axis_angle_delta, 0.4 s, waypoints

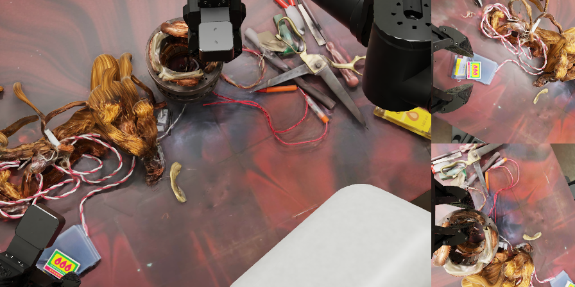R 484 -92 94, -24 10 -97, 40 92 0, 29. L 288 285 85, 14 -21 -97, -84 -54 0, 57. Camera 159 63 1154, 18 -9 -98, -43 -90 0

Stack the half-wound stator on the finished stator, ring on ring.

right position: 0.3 0.1 -0.2; rotation: -0.44 -0.14 -0.89 0.2; gripper: 0.0
left position: 0.0 0.0 0.0; rotation: -0.35 -0.50 0.79 0.1; gripper: 5.8
